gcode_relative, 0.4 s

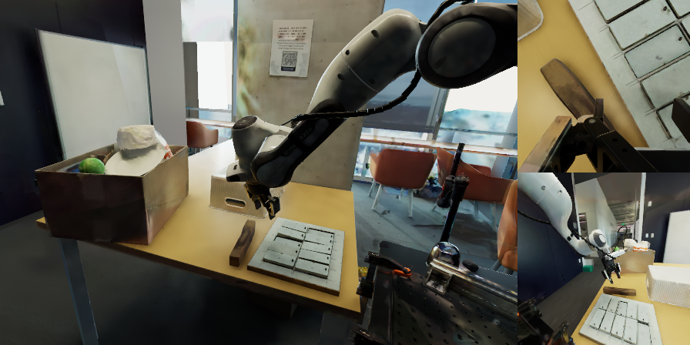R 703 -162 160, -2 -41 -91, -94 31 -12, 68. Camera 352 525 559, 46 -83 -32, -86 -50 5

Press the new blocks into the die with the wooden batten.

G91 G1 X42.7 Y-16.0 Z-19.5 A-15.0 B7.4 C24.6 S68.2
